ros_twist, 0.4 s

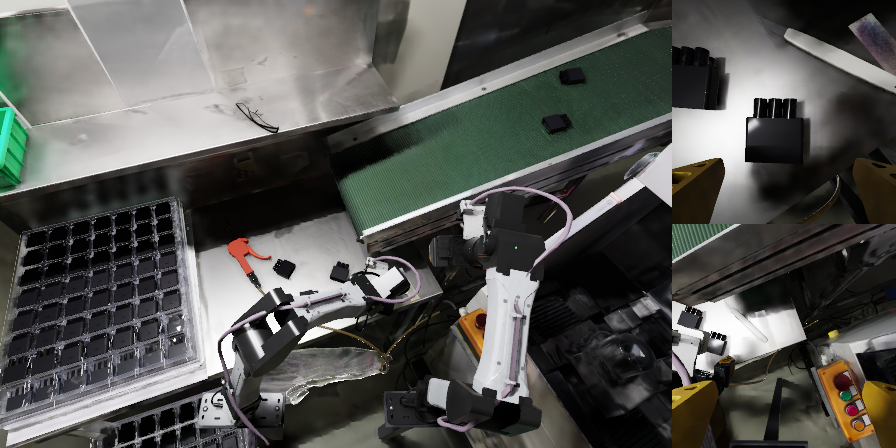R 274 -276 316, 50 -1 -87, 1 -100 2, 94. L 279 -95 64, 48 -9 -87, -25 -97 -4, 84. Camera -117 21 983, 57 -2 -82, -1 -100 2

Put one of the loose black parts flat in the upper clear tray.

right_twist: {linear: {x: 0.000, y: 0.000, z: 0.000}, angular: {x: 0.00, y: 0.00, z: 0.00}}
right_gripper: {position: 0.094}
left_twist: {linear: {x: 0.003, y: 0.012, z: 0.003}, angular: {x: 0.00, y: 0.01, z: 0.00}}
left_gripper: {position: 0.083}
